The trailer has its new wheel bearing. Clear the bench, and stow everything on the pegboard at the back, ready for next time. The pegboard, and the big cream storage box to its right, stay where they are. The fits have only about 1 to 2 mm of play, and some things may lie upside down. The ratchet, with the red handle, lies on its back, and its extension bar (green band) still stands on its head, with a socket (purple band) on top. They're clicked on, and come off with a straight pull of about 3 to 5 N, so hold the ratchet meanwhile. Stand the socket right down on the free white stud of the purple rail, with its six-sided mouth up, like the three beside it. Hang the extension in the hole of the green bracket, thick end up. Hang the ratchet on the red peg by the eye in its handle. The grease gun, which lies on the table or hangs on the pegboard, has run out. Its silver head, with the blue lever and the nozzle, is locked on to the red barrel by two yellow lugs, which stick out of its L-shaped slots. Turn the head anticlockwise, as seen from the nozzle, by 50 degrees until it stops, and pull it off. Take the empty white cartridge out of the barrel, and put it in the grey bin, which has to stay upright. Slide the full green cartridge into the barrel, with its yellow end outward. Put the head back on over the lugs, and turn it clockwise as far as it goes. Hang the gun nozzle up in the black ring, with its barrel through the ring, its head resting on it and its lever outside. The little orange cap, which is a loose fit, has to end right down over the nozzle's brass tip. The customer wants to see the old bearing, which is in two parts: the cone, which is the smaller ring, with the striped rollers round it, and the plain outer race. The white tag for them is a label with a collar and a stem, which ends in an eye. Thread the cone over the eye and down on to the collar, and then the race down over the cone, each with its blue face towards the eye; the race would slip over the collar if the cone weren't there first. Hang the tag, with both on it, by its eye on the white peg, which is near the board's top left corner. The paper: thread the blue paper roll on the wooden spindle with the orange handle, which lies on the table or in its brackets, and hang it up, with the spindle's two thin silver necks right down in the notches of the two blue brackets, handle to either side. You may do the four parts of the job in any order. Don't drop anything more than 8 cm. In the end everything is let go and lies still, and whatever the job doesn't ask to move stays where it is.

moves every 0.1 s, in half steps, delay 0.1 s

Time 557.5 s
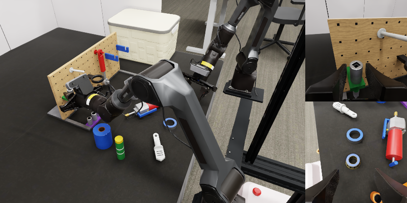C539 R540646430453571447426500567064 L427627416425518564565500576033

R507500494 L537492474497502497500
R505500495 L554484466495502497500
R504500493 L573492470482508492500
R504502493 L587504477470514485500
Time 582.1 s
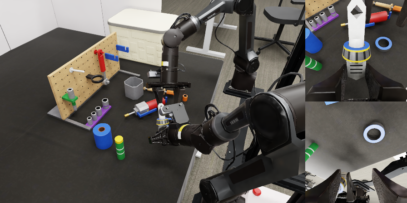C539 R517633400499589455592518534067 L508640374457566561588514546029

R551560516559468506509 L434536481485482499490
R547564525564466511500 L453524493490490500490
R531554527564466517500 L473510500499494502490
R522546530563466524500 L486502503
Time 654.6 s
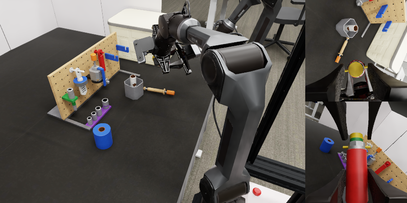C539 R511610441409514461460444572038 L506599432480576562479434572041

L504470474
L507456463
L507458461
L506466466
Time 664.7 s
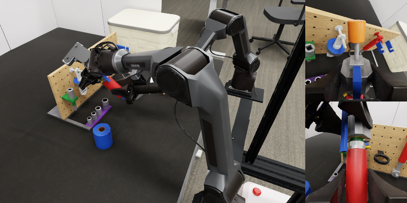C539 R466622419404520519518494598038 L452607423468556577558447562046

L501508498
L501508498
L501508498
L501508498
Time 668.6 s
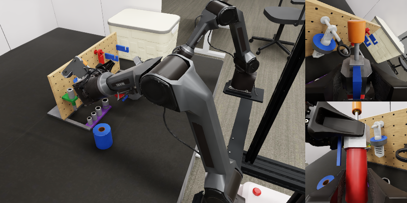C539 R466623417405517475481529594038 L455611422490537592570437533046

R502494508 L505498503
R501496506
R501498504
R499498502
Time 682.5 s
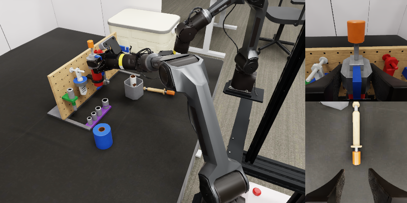C539 R525642453490599504536500593042 L444611447412519544545501590046

L500492500
L500476498
L500466498
L501464498505500505490
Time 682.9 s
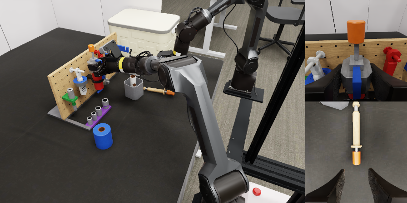C539 R525642453490599504536500593042 L444615447412521544545502589046

L501464498505500505490
L500468498505500505490
L500472498506500507490
L500480500508500506490
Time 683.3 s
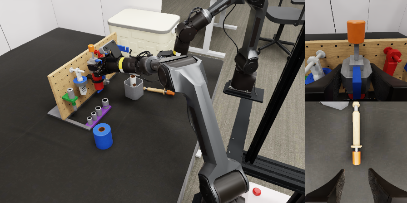C539 R525642453490599504536500593042 L444615447412520544545502589046

L500486500508500506490
L500488500508498506490
L498492500508498506490
L498496500505498505490
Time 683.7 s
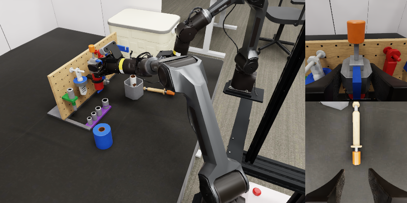C539 R525642453490599504536500593042 L444615447412518544545501589046

L499500502505498505490
L499504502
L499506502
L499504504
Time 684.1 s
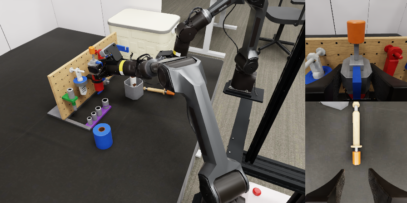C539 R525642453490599504536500593042 L444618447412518544545501589046

L499504504
L499504504
L499502502
L499500502
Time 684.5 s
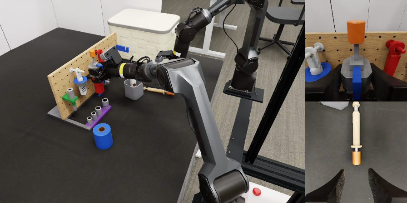C539 R525642453490599504536500593042 L444620447412518544545501589046

L499496502
L499492502
L499490502
L499488502
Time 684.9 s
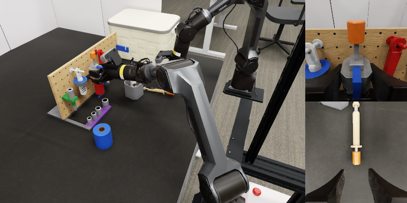C539 R525642453490599504536500593042 L444622447412518544545501589046

L499486502
L499486502
L499488502
L499488502
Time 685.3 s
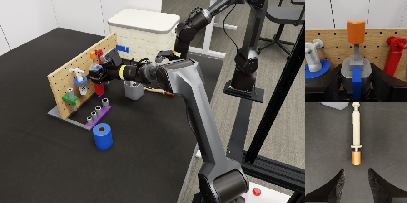C539 R525642453490599504536500593042 L444622447412517544545500589046

L498488500
L498490500
L498492500
L500494502
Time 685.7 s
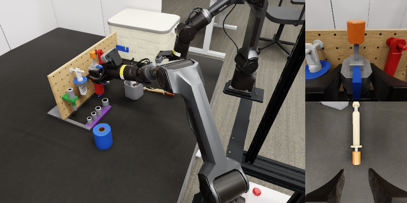C539 R525642453490599504536500593042 L443621447412516544545500590046

L500496502
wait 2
L500500500
L500504500500500498490
L502512501
L502518501497500497490
L502520501
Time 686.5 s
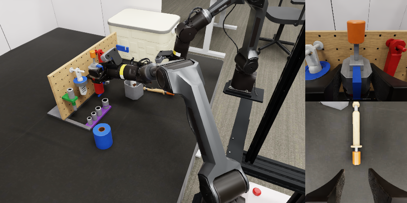C539 R525642453490599504536500593042 L443621447411516544544500590046

L502522501
L502522500
L502522500
L502520500497502497521
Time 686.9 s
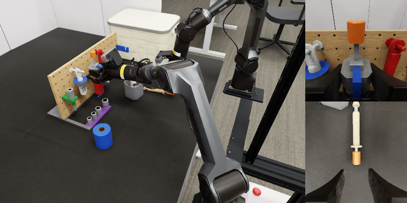C539 R525642453490599504536500593042 L444621447411516544544500590046

L502518500497502497521
L502518500497502497517
L504528499496502493500
L504530499496502493500
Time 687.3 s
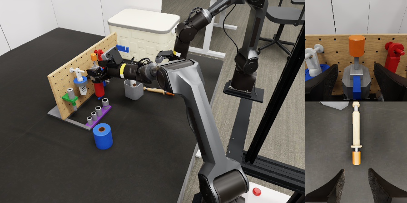C539 R525642453490599504536500593042 L443619447411513544544500590065

L504528499496502493500
L504528499496502493500
L514518497497502495500
L520508491
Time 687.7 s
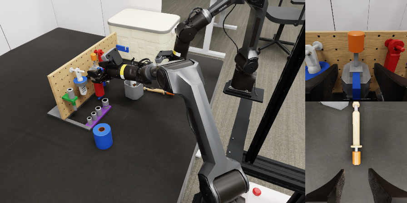C539 R525642453490599504536500593042 L444622447412516544545501589065

L542498479
L561486473
L568482450498502500500
L563486431496504501500
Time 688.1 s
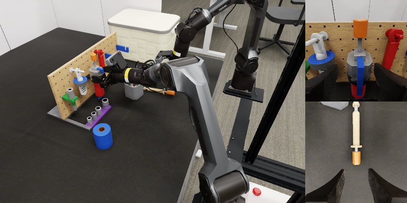C539 R525642453490599504536500593042 L452623441412520544545501589065

L540496393492508502518
L519502368491510504518
L507512354488512503509
L500516350488512503500
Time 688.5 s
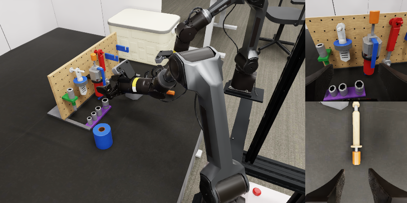C539 R525642453490599504536500593042 L458626420415525547550507586083

L510528355491514498500
L520536361492516494500
L534546370495516487500
L546552376496514483500
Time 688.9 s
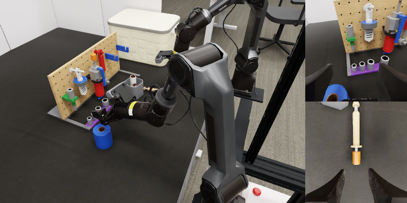C539 R525642453490599504536500593042 L460633394421534550556509582084

L554548394499512480500
L558544410503510477500
L546528443504508483500
L531514468506506490500
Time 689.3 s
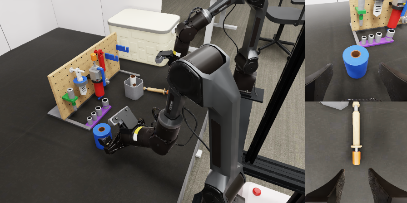C539 R525642453490599504536500593042 L470643376429547553561502579084

L514500490506504499500
L504492499505502503500
L500490502
L500492502
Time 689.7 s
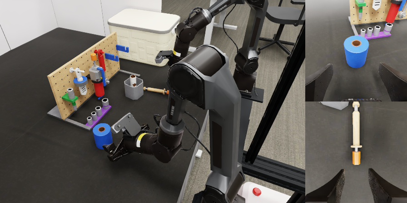C539 R525642453490599504536500593042 L472643375431547555562500579084

L499492502
L499492502
L499492502
L500496500
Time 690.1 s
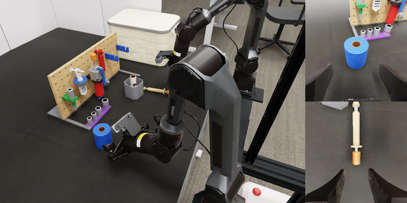C539 R525642453490599504536500593042 L472643375430546555562500579084

hold
hold
hold
hold
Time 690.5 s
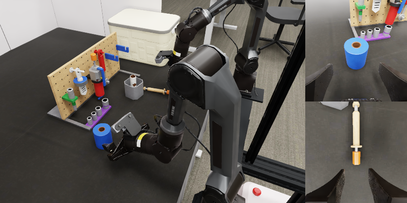C539 R525642453490599504536500593042 L472642375430546555562500579084

R498510500 L492506508
R498520500 L485512514
R496540501 L468524528
R492554502 L452532541
R490560502 L447536546
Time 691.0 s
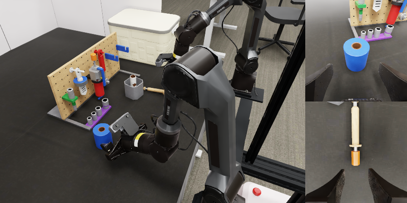C539 R526648454492600504536499593042 L468645378430546555562500579084

R490558502 L447536544
R490546500 L459532535
R490536500 L468526528
R490524500 L478520520
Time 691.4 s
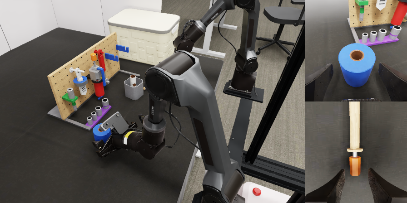C539 R525657454492600504536499593042 L460650385430544556562500579084

R492516500 L485518514
R494508499 L494516508
R496504499 L499514504
R496500499 L500512502
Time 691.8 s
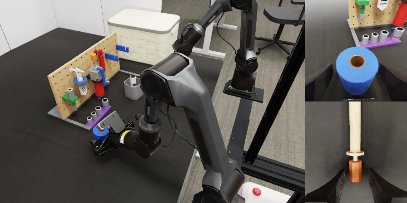C539 R525659454492600504536499593042 L458651386429544556562500579084

R496500499 L500512502
R496500499 L500512502
R496500499 L500512502
L500510502
L500506502
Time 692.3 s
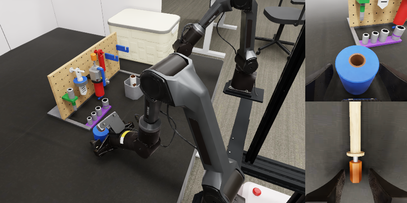C539 R525659454491599504536499593042 L458652386430545555562500579084

hold
hold
hold
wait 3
R500500500500500500460 L500500500502502500460
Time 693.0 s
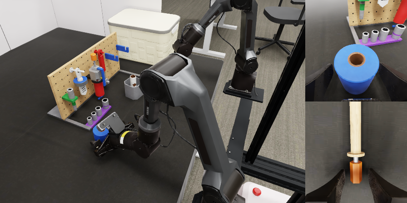C539 R525659454491599504537499593042 L458652386430546555562500578084

R500500500500500500460 L500500500502502500460
R500500500500500500474 L498500500502500500460
R500500500500500500481 L498498500502500500460
R500500500500500500481 L500498500502500500460
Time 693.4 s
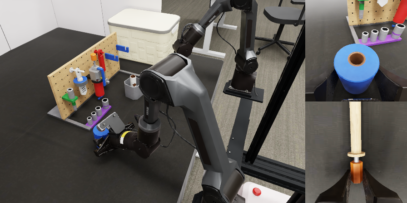C539 R525659454491599504537499593019 L459652386431546556562499578060

R500500500500500500481 L498498500502500500460
R500486500 L498486500
R500474500 L498474500
R500448500 L494444508505496497490
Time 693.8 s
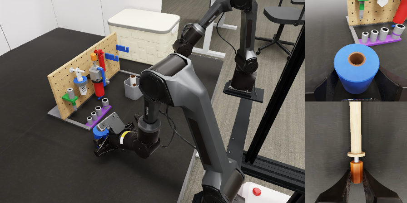C539 R525659454491599504537499593019 L459652386431547556562498578060

R498422499500498500490 L486412518509490496490
R495422495 L477380541523482484490
R497434495 L475362560535476473490
R494448508499490506490 L483356574546474460490
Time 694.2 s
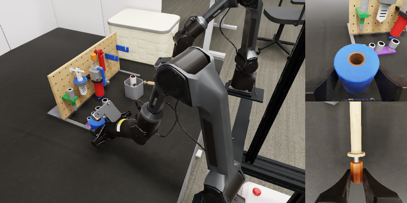C539 R525649455491599505537498593019 L456637391431548554556487582060

R491452523500482510490 L495358581552476452490
R478436545505466519490 L503366588553480446490
R470420563508452525490 L504370594552482444490
R455406569513442530490 L502376600551482440490
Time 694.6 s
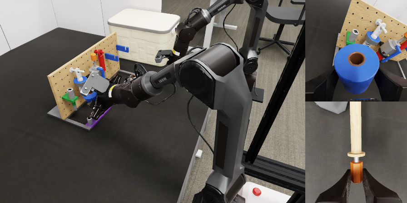C539 R523641461483598505523498597019 L453616406437551559533449580060

R440400568517436535490 L499382605549484441490
R419396557520434538490 L498394616549486439490
R403396550522434540490 L497410622546486437490
R384398539523436542490 L501428613540492445490
